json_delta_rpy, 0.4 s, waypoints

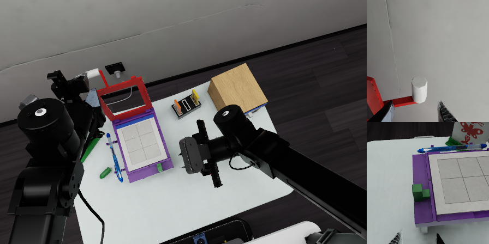R 342 -28 174, 8 81 -58, 100 -10 0, 29. L 555 118 328, 83 -27 -48, 50 -1 87, 41. Camera 303 -3 807, 21 -9 -97, -34 -94 1

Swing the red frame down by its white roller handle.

{"right": {"position": {"x": -0.2, "y": -0.1, "z": 0.3}, "rotation": {"roll": 0.0, "pitch": 0.1, "yaw": 0.1}}, "left": {"position": {"x": 16.1, "y": -5.5, "z": -7.0}, "rotation": {"roll": -0.1, "pitch": -0.2, "yaw": -0.1}}}
